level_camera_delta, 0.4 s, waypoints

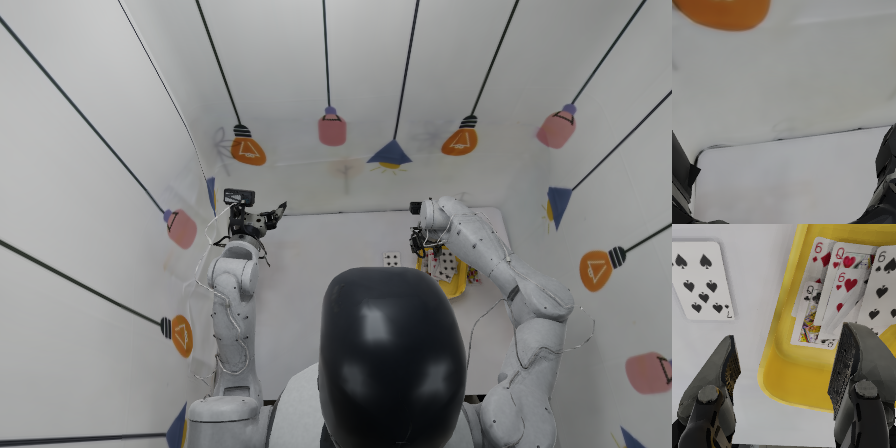R 249 1160 491, -2 100 3, 100 2 2, 60. L -221 919 536, 12 26 96, 99 -2 -12, 120. Camera 1258, -2 89 45, 100 2 0

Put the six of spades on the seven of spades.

R594504513495503503499
